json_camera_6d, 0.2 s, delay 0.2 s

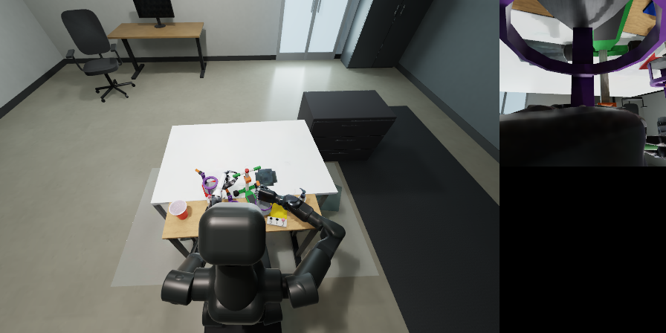R 59 127 1153, -27 -24 93, -95 25 -20, 20, tips -54 94 165, -58 134 178, -50 91 113, -69 94 108, -86 95 101. L -76 51 1137, 91 -18 37, -25 -96 15, 20, tips -4 119 151, -4 164 160, 16 107 102, 27 112 103, 43 113 105. Camera 1141, 0 -63 -78
{"right": {"position": [0.059, 0.127, 1.153], "rotation": [0.186, 0.938, 0.293, -0.946, 0.251, -0.205], "gripper": 0.020, "thumb": [-0.054, 0.094, 0.165], "index": [-0.058, 0.134, 0.178], "middle": [-0.050, 0.091, 0.113], "ring": [-0.069, 0.094, 0.108], "little": [-0.086, 0.095, 0.101]}, "left": {"position": [-0.076, 0.051, 1.137], "rotation": [-0.326, 0.229, 0.917, -0.252, -0.956, 0.149], "gripper": 0.020, "thumb": [-0.004, 0.119, 0.151], "index": [-0.004, 0.164, 0.160], "middle": [0.016, 0.107, 0.102], "ring": [0.027, 0.112, 0.103], "little": [0.043, 0.113, 0.105]}}

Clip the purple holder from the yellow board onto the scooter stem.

{"right": {"position": [0.033, 0.132, 1.152], "rotation": [0.221, 0.927, 0.303, -0.921, 0.301, -0.248], "gripper": 0.000, "thumb": [-0.054, 0.094, 0.165], "index": [-0.058, 0.134, 0.178], "middle": [-0.050, 0.091, 0.113], "ring": [-0.069, 0.094, 0.108], "little": [-0.086, 0.095, 0.101]}, "left": {"position": [-0.076, 0.051, 1.137], "rotation": [-0.325, 0.228, 0.918, -0.251, -0.957, 0.149], "gripper": 0.000, "thumb": [-0.004, 0.119, 0.151], "index": [-0.004, 0.164, 0.160], "middle": [0.016, 0.107, 0.102], "ring": [0.027, 0.112, 0.103], "little": [0.043, 0.113, 0.105]}}
